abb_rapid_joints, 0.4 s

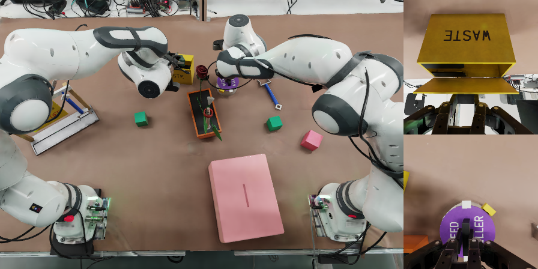R joints 47 40 -12 -92 10 132 19, 549 -105 74, 0 1 -100, 24 -97 -1, 12. L joints -28 22 -8 -117 118 153 46, 607 147 185, 82 -13 -55, 15 99 0, 30. Camera -77 22 1045, 34 0 -94, -1 -100 0
T_ROB_R: MoveAbsJ [46.6,39.8,-12.0,-92.2,10.3,131.7,18.6], vmax, fine, tool0;
T_ROB_R: g_MoveTo 12.2;
T_ROB_L: MoveAbsJ [-27.8,22.1,-8.3,-116.7,118.4,152.7,46.0], vmax, fine, tool0;
T_ROB_L: g_MoveTo 30.3;

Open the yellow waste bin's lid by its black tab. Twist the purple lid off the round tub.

T_ROB_R: g_MoveTo 0.0;
T_ROB_L: MoveAbsJ [-22.7,23.1,-9.8,-111.7,75.0,161.6,89.6], vmax, fine, tool0;
T_ROB_L: g_MoveTo 0.3;
